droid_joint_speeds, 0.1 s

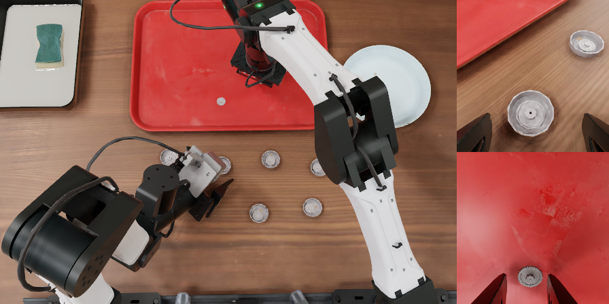R joints 27 146 126 -67 5 53, 458 -42 21, 9 -6 -99, -45 -89 1, 29. L joints -31 104 9 63 14 8, 257 52 20, 59 -63 -52, -72 -69 2, 65. Camera 17 29 913, 30 0 -95, -2 -100 0

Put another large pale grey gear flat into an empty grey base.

[0.00, 0.03, -0.01, 0.01, 0.01, 0.00, 0.69, 0.02, -0.02, 0.02, -0.07, 0.03, -0.01, 0.32]
